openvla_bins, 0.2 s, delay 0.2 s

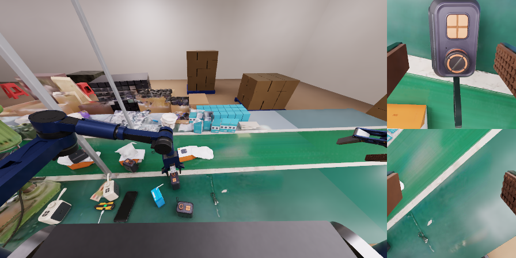R 510 66 348, 3 29 96, 78 59 -20, 75. L -119 276 669, 0 79 61, -96 18 -23, 67. Base. Camera 760, 0 -79 -62

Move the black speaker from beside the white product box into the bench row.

128 128 128 128 128 128 253 126 126 129 129 125 126 228 128 128 128
